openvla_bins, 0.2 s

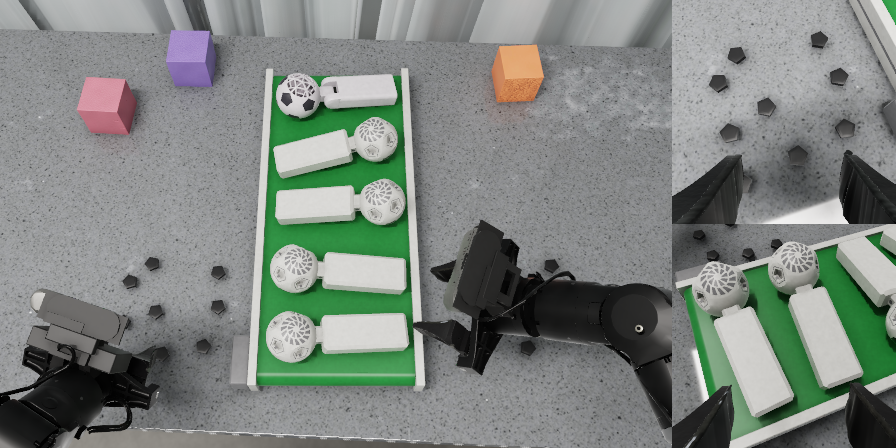R 109 85 718, -67 4 74, 36 -86 37, 60. L -242 144 744, 18 -18 97, 95 29 -12, 55. Camera 850, -1 -42 -91

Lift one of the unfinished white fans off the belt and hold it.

120 132 134 138 119 111 147 129 123 135 120 120 144 94
